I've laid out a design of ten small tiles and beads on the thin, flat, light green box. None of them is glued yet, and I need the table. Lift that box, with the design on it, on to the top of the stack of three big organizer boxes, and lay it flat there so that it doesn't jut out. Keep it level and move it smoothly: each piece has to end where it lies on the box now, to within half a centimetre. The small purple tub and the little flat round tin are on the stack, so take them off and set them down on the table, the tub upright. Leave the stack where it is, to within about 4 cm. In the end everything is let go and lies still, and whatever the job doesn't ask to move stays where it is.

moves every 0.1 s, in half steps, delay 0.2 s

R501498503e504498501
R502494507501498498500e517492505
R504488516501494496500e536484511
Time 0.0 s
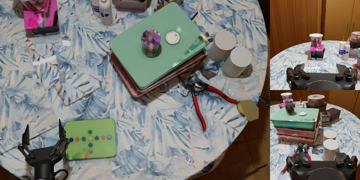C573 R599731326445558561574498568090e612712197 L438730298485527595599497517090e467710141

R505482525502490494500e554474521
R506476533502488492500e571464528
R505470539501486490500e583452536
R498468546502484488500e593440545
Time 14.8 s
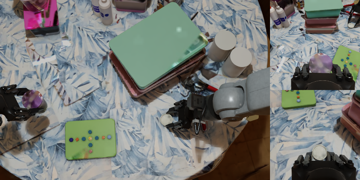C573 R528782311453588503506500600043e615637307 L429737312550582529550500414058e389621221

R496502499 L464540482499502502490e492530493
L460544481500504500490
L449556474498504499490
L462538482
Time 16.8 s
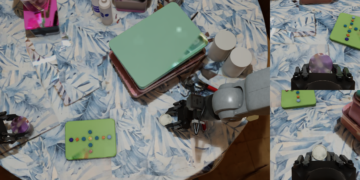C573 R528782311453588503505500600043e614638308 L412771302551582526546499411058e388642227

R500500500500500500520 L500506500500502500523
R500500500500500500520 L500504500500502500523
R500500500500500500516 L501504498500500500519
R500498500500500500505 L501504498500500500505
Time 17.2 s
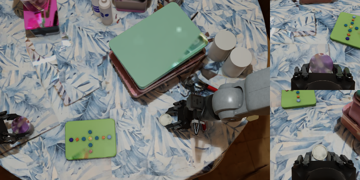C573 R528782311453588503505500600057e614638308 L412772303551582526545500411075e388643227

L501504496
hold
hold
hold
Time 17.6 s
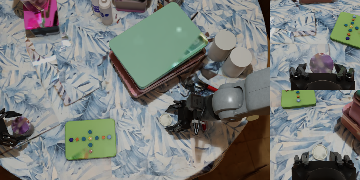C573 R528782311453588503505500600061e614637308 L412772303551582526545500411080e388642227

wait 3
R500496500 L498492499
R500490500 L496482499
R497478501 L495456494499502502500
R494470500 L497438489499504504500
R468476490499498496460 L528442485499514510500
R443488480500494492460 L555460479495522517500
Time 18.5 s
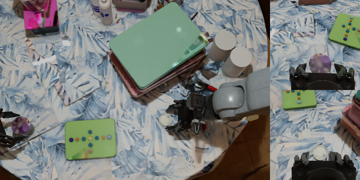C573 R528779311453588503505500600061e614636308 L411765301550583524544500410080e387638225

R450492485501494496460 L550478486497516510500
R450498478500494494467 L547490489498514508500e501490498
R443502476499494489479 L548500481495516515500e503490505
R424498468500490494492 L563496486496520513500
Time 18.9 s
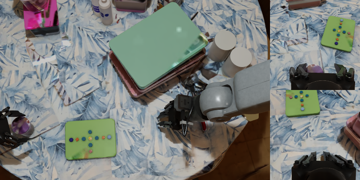C573 R520778308459591502504500600008e606635311 L418761298544588517533501406080e388631224

R426500469500490494500 L565500487496522513500
R428502469500492492500 L560508483495520515500
R427498473500492492500 L560508481496520513500
R427500471500490492500 L551526482496518511500
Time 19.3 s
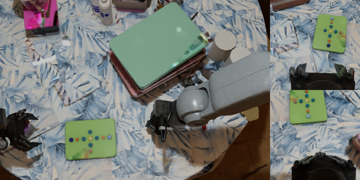C573 R507777303464593500499500600000e593637316 L429761295535593508520501402080e390629228

R430500474500492492500 L540538485496514511500
R436500476500492494500 L534542485497510510500e513524533
R455500482501494496500e432490504 L523526493498506506500e505520518
R472500489e443482501 L514524496
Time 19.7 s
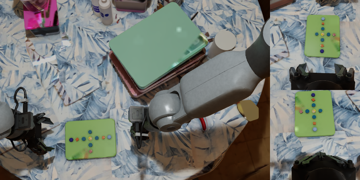C573 R495777298470595498495500600000e579637319 L437768292528596503510500400080e393630236

R481500494501496498500 L506526502
R484500499 L500526500
R486500498501498498500 L499520502
R489500496e469488499 L499516504
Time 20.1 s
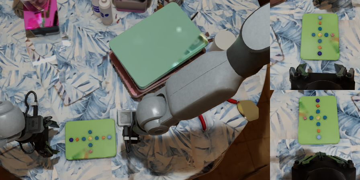C573 R491777297471596498493500600000e570636320 L439773291528596502509499400080e394633238

R489500496e470488497 L501514504500502500500
R491500501 L501510504
R492500500 L499506504
R494500500 L499506504
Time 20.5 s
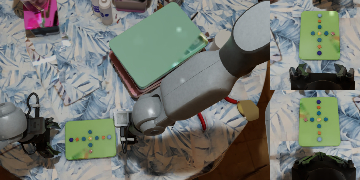C573 R489777296472596498492500600000e566634319 L440776291528596501508499400080e394635240

R496500501 L499508504
L499510504
L499506504
L501502504
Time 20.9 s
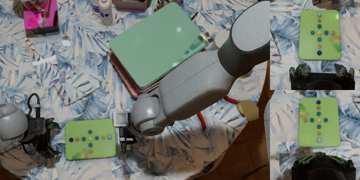C573 R489777296472596498492500600000e566634319 L440777291528596501508499400080e395636240

Re490494499 L501500504
Re490494499 L499500504
L499500504
L499498504
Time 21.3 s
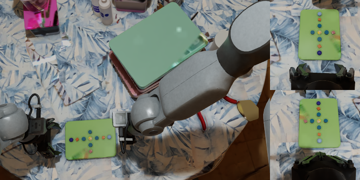C573 R489777296472596498492500600000e565634319 L440778291528596501508499400080e395637241

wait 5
R498502499 L500502500
R498504499 L500506500
R497514497 L502514501
R497522497 L504522499
R497524497 L504522499
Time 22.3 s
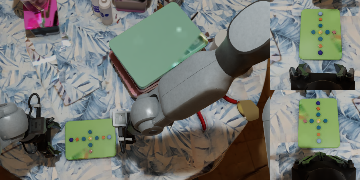C573 R488778296472596498492500600000e564634319 L440779291527596502508500400080e395637241

R496524499501500498500 L504522499
R496516499 L504514501
R496508499 L504506499
R492502498 L510502501
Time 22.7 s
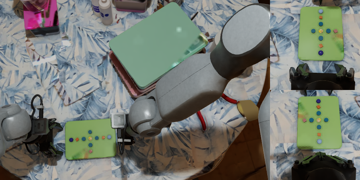C573 R487782296472596498492500600000e562637319 L440783291527596502508500400080e396639243

R486502498 L515502500
R484500497e497514501 L518502497
R486500498e500514500 L518500495
R488500498 L514500496
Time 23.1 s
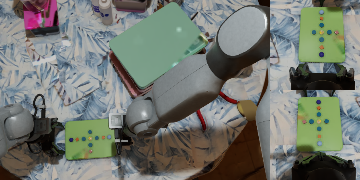C573 R486783296473596498492500600000e561638319 L442783292527596502508500400080e396640244

R490500499 L516500496
R490496499 L514496496
R490492499 L514492496
R490482499 L514484494
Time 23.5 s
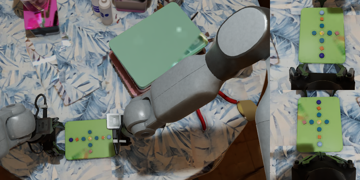C573 R485783296474596498492500600000e561639319 L442783292526596502508500400080e396640244

R490474499 L514478496
R491478501 L512482495
R491484501 L510488495
R492490500 L510494495
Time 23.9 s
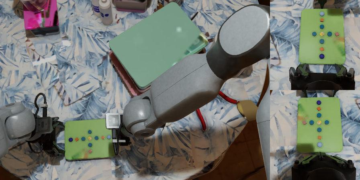C573 R485780296474596498492500600000e561637319 L442780292526596502508500400080e396638243

R492492500 L510496495
R492494500 L510498495
R492494500 L510498495
R492494500 L510498495
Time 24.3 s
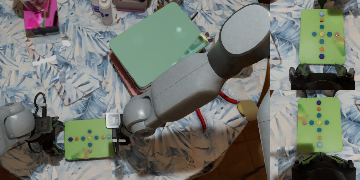C573 R485779295474596498492500600000e562637319 L443779292527596502508500400080e396638243

R491494501 L509498497
R491496501 L508498496
R491496501 L507500498
R494496500 L507500498
R494498500 L507500498
R493498502 L507500498
R494498500 L509500499
R494498500 L507500498
R494498500 L507500498
R494498500 L507500498
R494498500 L507500498
R494498500 L507500498
R494496500 L507498498
R494494500 L507494498
R494480500 L509482499
R493468502 L509472499
R493448502 L506452500
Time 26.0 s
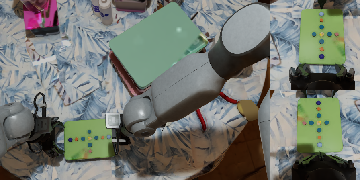C573 R485778295474596498492500600000e562635319 L443778292527596502508500400080e395636242

R493434502 L506436500
R494418506e512424487 L510422503
R497410510e512410481 L513414506
R506404527501496503500 L522408517500498500500e491466468
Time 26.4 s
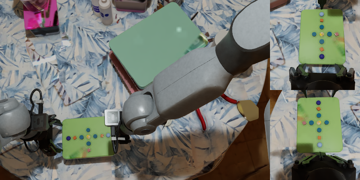C573 R485767295474596497493501600000e566626318 L443766292527596501508499400080e394630238

R515404538502492501500 L532408527500494500500e493474475
R529404561502492501500e546400460 L545408543503492497500
R534406571501490503500e544396451 L551408551503490497500
R540416586503490503500 L560418563503490499500
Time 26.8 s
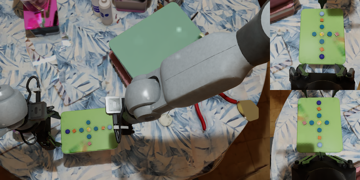C573 R489749300475597495488502599000e572610313 L447749296526596501513498401080e394623235

R545426591503490503500 L563428566503490499500
R539448583503490505500e535454467 L558450562503490499500
R533464575503492505500e518466474 L551466558504490499500
R530476559501492503500 L545480545503492499500
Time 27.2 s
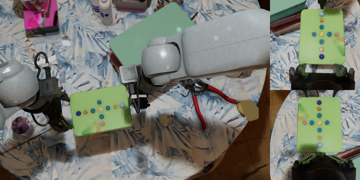C573 R499736316475597494479501598000e580597306 L457735307526597504521499402080e398619240

R528486559499492502500 L545488543501492498500
R531492564499492502500 L548492548501490498500e542486548
R528496557501494503500 L545494545501492498500e545478545
R525498554501494504500 L543496545503494499500
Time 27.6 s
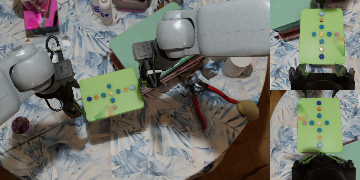C573 R507733328476597492472501596000e583594303 L466733316526596507529499404080e403618248

R528498557499492504500 L548498548503492499500
R528500553499492502500 L545496543501492498500e546488541
R529500555499492502500 L547494544501492498500e554480542
R528500557499490502500 L547494550502492501500
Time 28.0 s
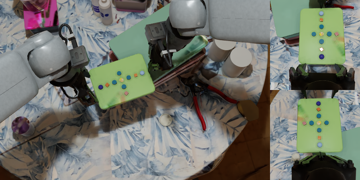C573 R513732339476597491466500594000e586596304 L474733323525596508535499406080e411616256

R526500552499494502500 L545496545503492499500
R528502551499494502500 L547496546501492496500
R533502556499490502500 L552496549501490498500e557492539
R530502551499492502500 L548494546503492499500e560484535
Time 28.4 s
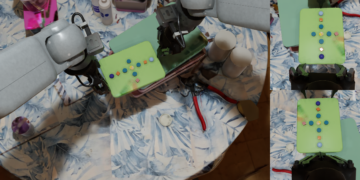C573 R519732348476597490460500592000e586598306 L480733331524597510540499408080e419615262

R526502552497494501500 L543494549503494499500
R529502555497492501500 L547494552503492499500
R526504550499492502500 L545494545503492499500
R526506546499494502500 L543494543501492498500
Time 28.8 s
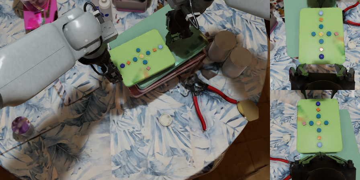C573 R527732361477596487453500588000e586603308 L489733340523597512547499412080e430615269

R525506541499494502500 L541496542501492498500e549502524
R520506536 L536496538503494499500e548498521
R511510526499496502500 L525502533503496499500
R506514521 L521506527
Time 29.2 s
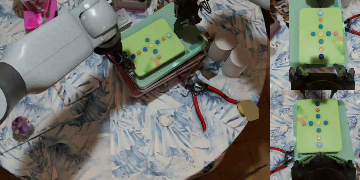C573 R533732369477596487449500586000e585608311 L497733346523597512551499414080e437617274

R505514512497496501500 L519506520503496499500
R499516504 L513508512
R496518501 L510510509e517502507
R495518496 L508510507e519500506
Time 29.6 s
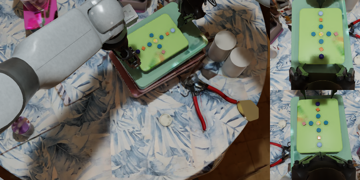C573 R535734373477596486447500585000e584612313 L499735350523596514553500415080e441619276

R494512498 L504506508
R492512498 L503504509
R493512496 L504506508
R494514494 L505508506
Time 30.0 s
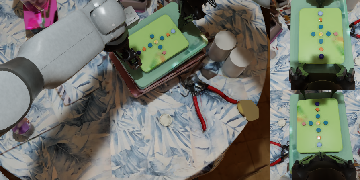C573 R535736374477596486447500585000e584613313 L499737350523596514554499416080e443619277

R494510494 L505506506
R494510494 L505504506
R493508496 L504500508
R493506496 L504500508
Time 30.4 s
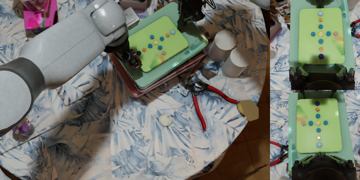C573 R535738374477596486447500585000e584614314 L499739350523596514554499416080e443620277

R494504494 L505500506
R494504494 L505500506
R492504493 L505498506
R494504494 L505498506
R494504494 L503498503
R494504494 L505498504
R494504494 L505498504
R494504494 L505498504
R494504494 L505498504
R494504494 L505498504
R494504494 L505498504
R494504494 L505498504
R495504494 L503498503
R497504495 L501498503
R502504501 L494498498
R510504503 L487498494
R515500507 L484496491
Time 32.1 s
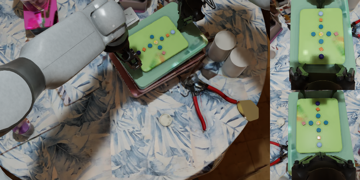C573 R535738374477596485446500584000e584615314 L499739350523596514554500416080e443620277

R520498508 L481494492
R527478513 L475476492
R531460514 L469458491
R533442523 L466442487
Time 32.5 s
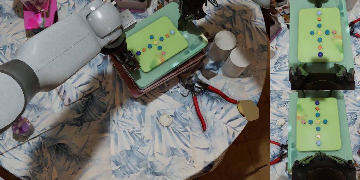C573 R536737374476596484446500584000e584614314 L498737348524596514553499415080e440617275

R535438523 L467438486
R528456517 L476456490
R521476513 L483476495e505470489
R515494505 L487494496e509482497
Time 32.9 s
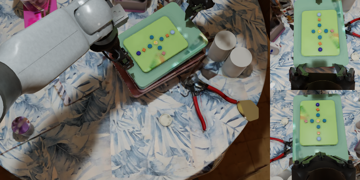C573 R540726378476596485446500584000e586611312 L493726346524596515553500415080e437610271

R513500504 L487498500
R512502502 L490502499
R512502502 L492500500
R508502500 L491500501
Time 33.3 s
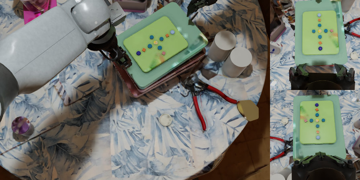C573 R541725378476596485446500584000e587611312 L493725345524596514553499415080e437608270

R504500499 L491500501
R504500501 L491500501
L495500503
L495500503
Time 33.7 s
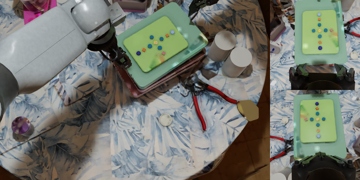C573 R542725378477596485446500584000e587611312 L492725345524596514553499415080e437608270

hold
hold
hold
hold
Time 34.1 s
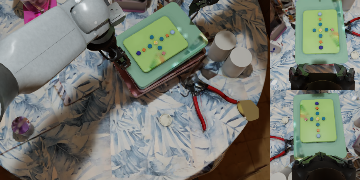C573 R542725378477596485447500585000e587611312 L492725345523596514553500415080e437608270

hold
hold
hold
hold
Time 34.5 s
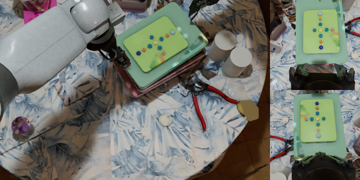C573 R542725378477596485447500584000e587611312 L492725345523596514553500415080e437608270

hold
hold
hold
hold
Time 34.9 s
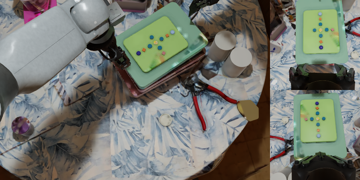C573 R542725378477596485447500584000e587611312 L492725345523596514553500415080e437608270

hold
hold
